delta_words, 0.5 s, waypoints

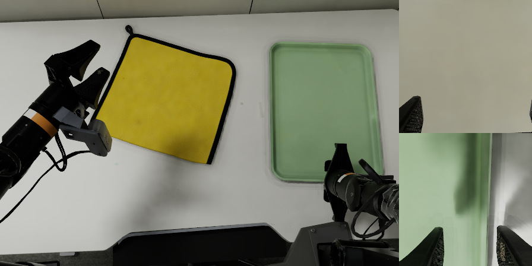R 297 930 186, 2 94 33, -3 33 -94, 37. L -174 636 326, 55 12 82, 0 99 -14, 72. Camera 962, 0 95 30, 100 0 0

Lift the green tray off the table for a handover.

R right 1 down 2 away 33 tipaway 8 close 10 L right 0 close 1
